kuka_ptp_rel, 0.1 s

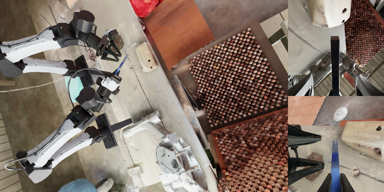R joints 29 74 39 1 -17 28, 306 26 148, 55 64 -54, 37 -76 -53, 10. L joints 5 84 48 -23 51 -76, 330 96 131, 39 -75 -54, 74 -9 66, 50. Camera 620 -201 704, -39 12 -91, 83 -38 -40

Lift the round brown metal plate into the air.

R: PTP_REL {A1 -0.62, A2 -2.51, A3 0.29, A4 -2.83, A5 -0.36, A6 -1.14}
R: GRIP(0.0)
L: PTP_REL {A1 1.36, A2 -0.20, A3 0.09, A4 -1.49, A5 0.49, A6 3.42}
L: GRIP(62.0)
